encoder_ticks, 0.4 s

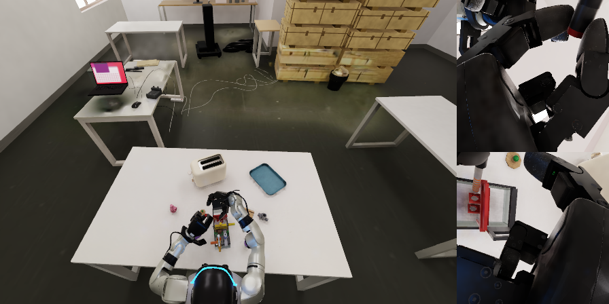R joints -67 -21 38 28 -1 29 52, 335 40 188, -54 42 -73, 73 66 -16, 88, tips -2 31 132, -4 134 128, -40 44 61. L joints -4 37 -23 -12 91 -3 38, 331 80 139, 89 -20 -41, -8 82 -57, 14, tips -1 -77 129, -1 -95 131, -41 -42 56. Camera -64 -54 1088, 67 3 -74, 4 -100 0
1285,1815,2484,2371,2039,2378,2636,88,-2,31,132,-4,134,128,-40,44,61,1997,2466,1781,1907,3080,2009,2478,14,-1,-77,129,-1,-95,131,-41,-42,56

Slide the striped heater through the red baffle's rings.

1285,1815,2484,2372,2039,2378,2636,94,-2,32,132,-4,134,128,-40,44,61,1992,2462,1778,1906,3080,2011,2481,0,-1,-77,129,-1,-95,131,-41,-42,56
